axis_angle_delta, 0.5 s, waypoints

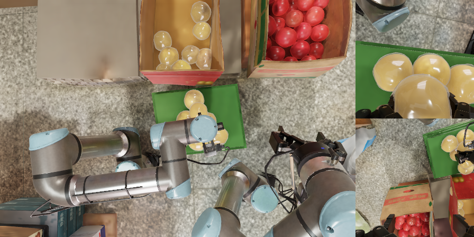R 261 -226 514, 46 -1 -89, 0 100 -1, 87. L 236 1 133, 0 0 -100, -40 92 0, 74. Camera 212 4 1205, 5 10 -99, 16 -98 -9

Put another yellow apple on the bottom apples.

right gripper: 8.8
left position: -0.5 1.6 0.0; rotation: -0.85 0.12 0.52 0.1; gripper: 3.4
